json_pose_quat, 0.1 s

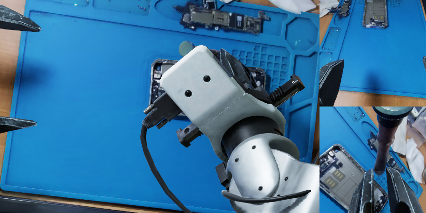R 245 -131 62, 69 10 -72, 56 -71 43, 11. L 233 49 74, -8 -87 -49, -100 6 6, 81. Camera 156 4 708, 7 -12 -99, -1 -99 12
{"right": {"position": [0.245, -0.131, 0.062], "rotation": [0.098, 0.850, 0.370, 0.362], "gripper": 0.011}, "left": {"position": [0.233, 0.049, 0.074], "rotation": [0.382, 0.603, -0.619, 0.327], "gripper": 0.081}}

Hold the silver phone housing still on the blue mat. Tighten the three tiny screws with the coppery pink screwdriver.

{"right": {"position": [0.255, -0.129, 0.063], "rotation": [0.122, 0.814, 0.453, 0.342], "gripper": 0.000}, "left": {"position": [0.237, 0.051, 0.082], "rotation": [0.376, 0.590, -0.627, 0.343], "gripper": 0.082}}
